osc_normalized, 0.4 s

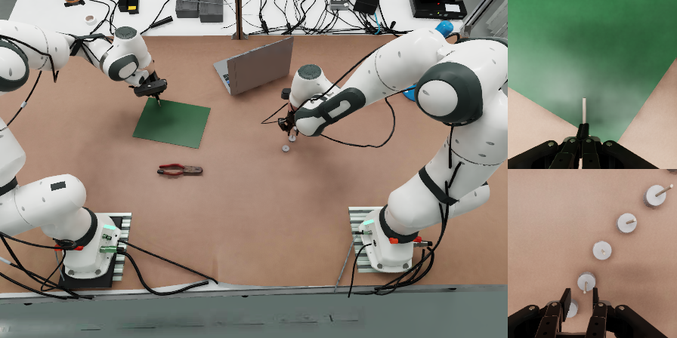R 386 -218 61, 0 -1 -100, -1 -100 1, 31. L 596 363 29, 1 -1 -100, -32 95 -1, 2. Camera -222 -25 1076, 40 -3 -91, -3 -100 2

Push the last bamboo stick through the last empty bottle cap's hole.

[0.024, 0.099, 0.312, 0.311, -0.003, 0.001, 0.29, -0.217, -0.467, 0.246, -0.217, 0.153, 0.360, 1.00]
